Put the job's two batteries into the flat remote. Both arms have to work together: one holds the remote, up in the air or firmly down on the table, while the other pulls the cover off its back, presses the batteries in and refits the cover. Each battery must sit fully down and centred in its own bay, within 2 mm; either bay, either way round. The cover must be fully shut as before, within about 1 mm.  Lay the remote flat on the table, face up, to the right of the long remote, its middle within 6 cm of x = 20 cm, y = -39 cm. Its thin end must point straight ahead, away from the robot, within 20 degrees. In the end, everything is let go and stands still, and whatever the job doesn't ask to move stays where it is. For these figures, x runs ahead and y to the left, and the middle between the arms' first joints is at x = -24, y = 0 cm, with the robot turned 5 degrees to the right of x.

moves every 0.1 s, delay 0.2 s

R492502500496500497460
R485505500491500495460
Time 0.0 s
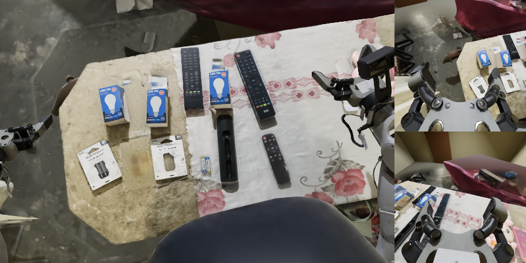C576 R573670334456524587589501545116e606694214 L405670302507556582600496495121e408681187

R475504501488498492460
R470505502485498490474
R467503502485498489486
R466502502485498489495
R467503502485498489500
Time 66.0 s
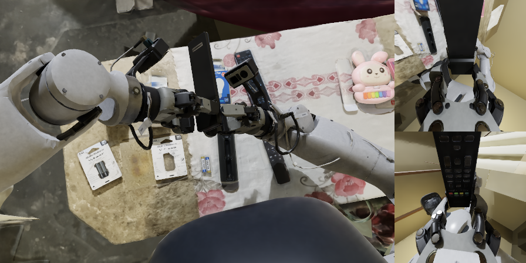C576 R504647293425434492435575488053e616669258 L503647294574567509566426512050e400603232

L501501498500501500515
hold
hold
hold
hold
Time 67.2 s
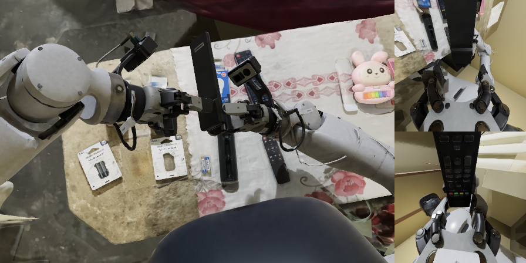C576 R506649295419442490443582488053e619666257 L495641292574567507566426511079e398602228

R511505509502501493490 L479486500
R512506509503500491490 L477497500504500506500e494503491
R514509511503499487490 L469505497506502511500e493504487
R516507514504500488490 L470502497506502509500
R517508514504500488490 L471506496507502510500
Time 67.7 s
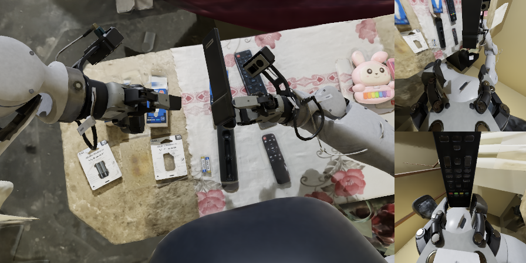C576 R512653299410460486460591491053e624660256 L481638291567574510573432506079e394601221

R519510514504500485490 L468512495508502513500
R516507513504501488490 L476510496506502510500
R516507513504500489490 L476510496506502510500
R518510513504499486490 L470513496507502512500
R516507513504500489490 L476509496506501509500
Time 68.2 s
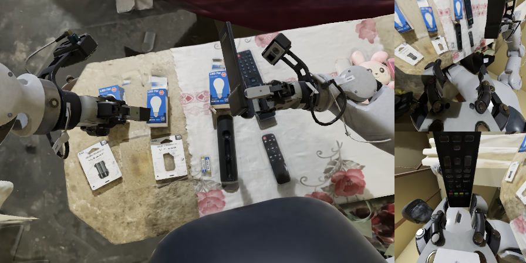C576 R520658304403481483482598496053e629653255 L467643290553583517585447495079e391601214

R517507513504500488490 L476510496506502510500
R519511514504499484490 L470513495507503513500
R515505512504500489490 L479508497505501508500
R515506511504500489490 L493501498
R520513511504499484490 L499499500
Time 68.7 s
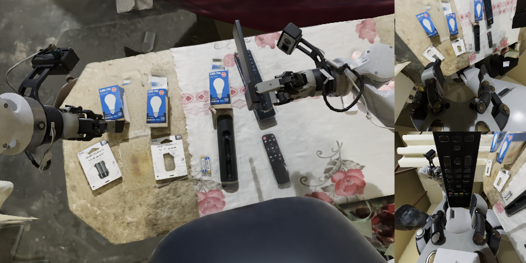C576 R528663310402508481508600502053e630648255 L454650288538589525593465487079e388603208

R524513515505500482490
R524512515505500482490
R523513513505499482490
R523513512505499483490
R522513510505499483490
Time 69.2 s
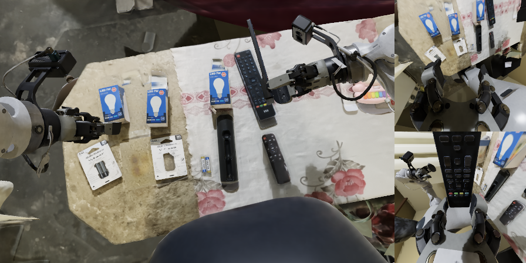C576 R539671314409538481537593508053e630644257 L454649288538589525593465487079e388603207

R522514510505499482490
R522515509505499482490
R522515508505499482490
R523516506505499482490
R522516505505498482490
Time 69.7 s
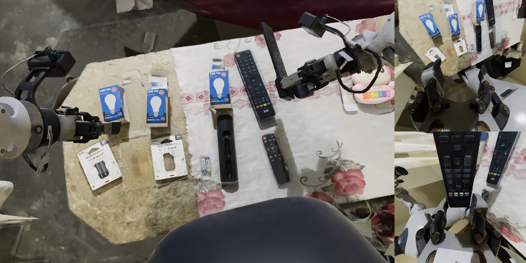C576 R550679318428567483565574516053e630640259 L453649288538589526593465487079e388603206

R521517503505498482490 Le502494499
R521517503504498482490 Le502493499
R522518502504498482490
R522518502505499482490
R522518501505499482490
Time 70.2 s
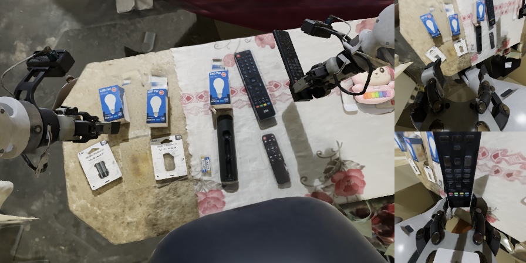C576 R564690321458590488587544523053e629636260 L453649288537589526593465487079e388602206

R522518501504498482490e499488503
R522519501504498482490e497487504
R523518503505498481490
R520524502504499483490
R517530500503499485490
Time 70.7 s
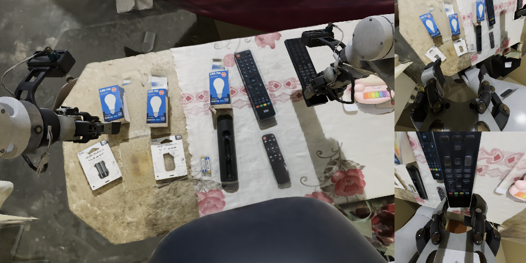C576 R574699321487599494595514527053e628634261 L453649288538589526593465487079e388602206

R513525499502499490490
R506524497500499495490e497497503
R502524499e497496504
R502521499 Le502494499
R502517500 Le502494499
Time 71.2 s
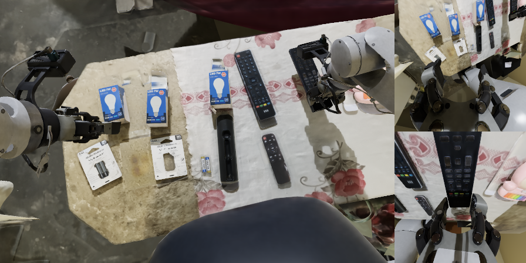C576 R579713321502600497596499528053e626634263 L454649288538589526593465487079e389601206

R502515499
R502513499
R501508499
R501507499e498494502
R501507499e498493503
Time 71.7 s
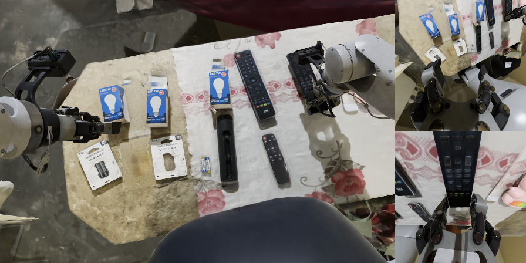C576 R579718321502600497596499528053e625634265 L453649288538589526593465487079e389600206

R502506501
R501506501
R501507500
R501505499
R501502499
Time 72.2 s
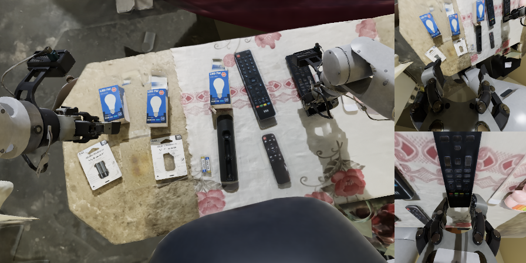C576 R579721322502600497596499528053e624633265 L453649288538589526593465487079e389600206

R501501499500500500514
R501501499500500500514
R501501499500500500512e499496501
Re499496501
hold
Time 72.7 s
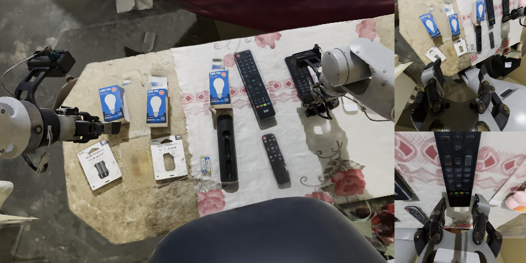C576 R579721321502600497596499528065e624633265 L453649288538589526593465487079e389600206

hold
hold
hold
hold
hold
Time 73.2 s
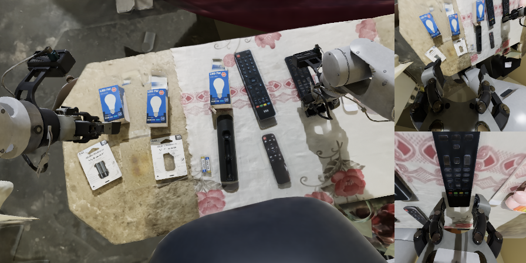C576 R580721321502600497596499528065e624632265 L453649288538589526593465487079e389600206

hold
hold
R500489500
R500478500
R501464502
R501457502
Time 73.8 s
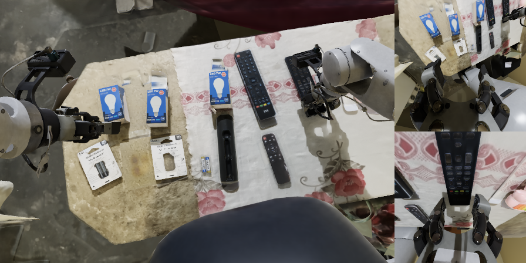C576 R579718321502600497596499529065e625631265 L453649288538589526593465487079e389600206

R500455503
R500457503
R501474503
R501491502e499491500
Re499494500
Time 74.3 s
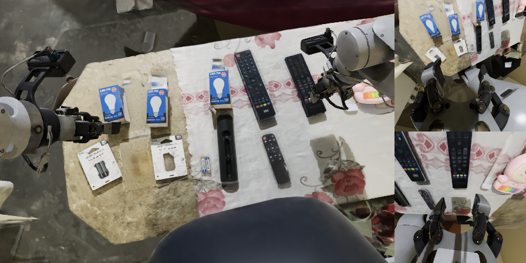C576 R579699322502600497596499529065e626625263 L453649288538589526593465487079e389600206

hold
hold
hold
hold
hold
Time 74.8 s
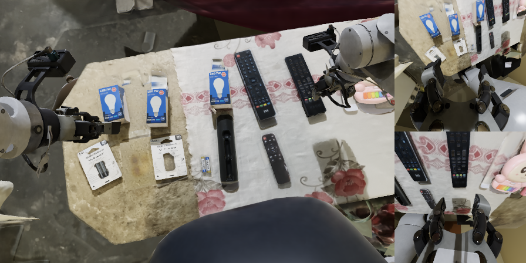C576 R579699321502600498596499528065e626624263 L453649288538589526593465487079e389600206

hold
hold
hold
hold
hold
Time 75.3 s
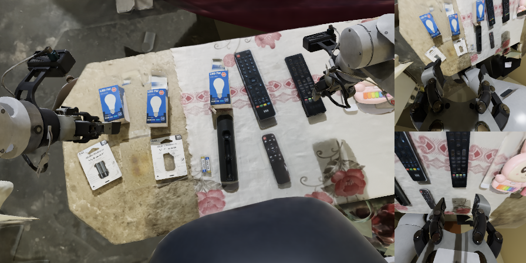C576 R580699321502600497596499528065e626624263 L453649288538589526593465487079e389600206

hold
hold
hold
hold
hold
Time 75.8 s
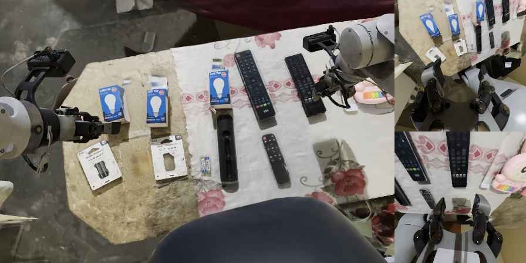C576 R580699321502600497596499528065e626624263 L453649288538589526593465487079e389600206

done
